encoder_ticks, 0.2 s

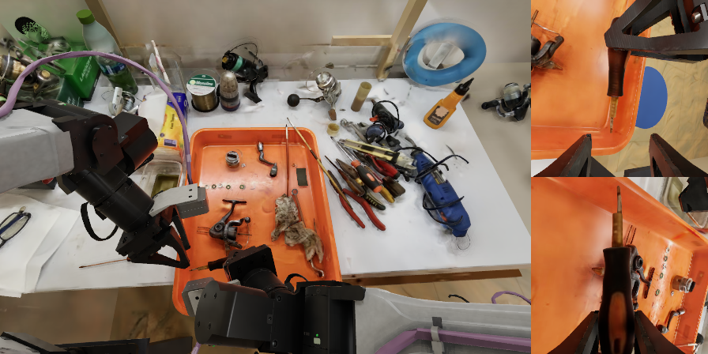R joints 80 94 49 -12 29 -38, 147 43 95, 56 37 -74, 73 19 65, 22. L joints -22 94 59 -71 41 55, 159 129 127, -44 -53 -73, -78 -16 60, 37. Camera 55 13 567, 47 -5 -88, -6 -100 3
2956,3122,2606,1907,2381,1615,22,1803,3117,2714,1235,2512,2670,37

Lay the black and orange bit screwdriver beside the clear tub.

2956,3118,2620,1929,2399,1617,0,1801,3115,2731,1237,2552,2661,37
